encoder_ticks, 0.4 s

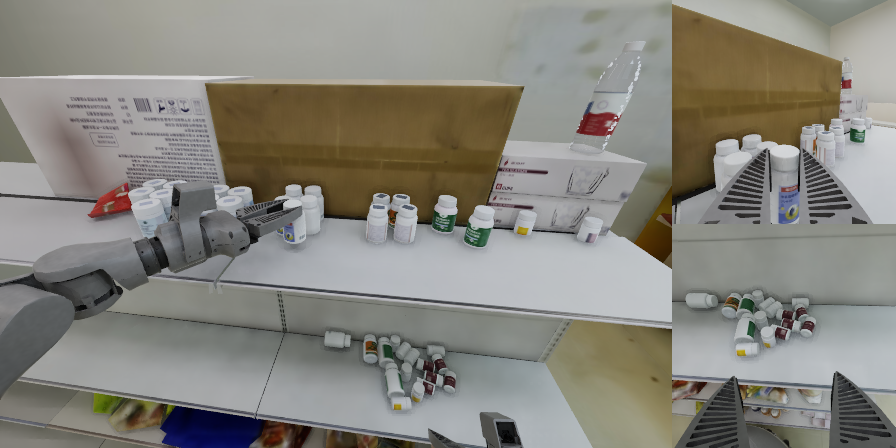R joints -100 0 6 -135 2 -44 5, 351 -258 130, 67 1 -74, -1 -100 -2, 119. L joints 61 40 -20 -133 -50 34 -30, 564 121 601, 69 -73 -3, -73 -69 0, 37. Base. Camera 59 24 855, 87 0 -50, 0 -100 0
914,2044,2112,507,2074,1549,2103,119,2744,2500,1825,536,1480,2434,1705,37,0,0,2048

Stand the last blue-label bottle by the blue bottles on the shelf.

914,2044,2112,507,2074,1549,2103,119,2743,2500,1825,540,1483,2433,1706,0,0,0,2048
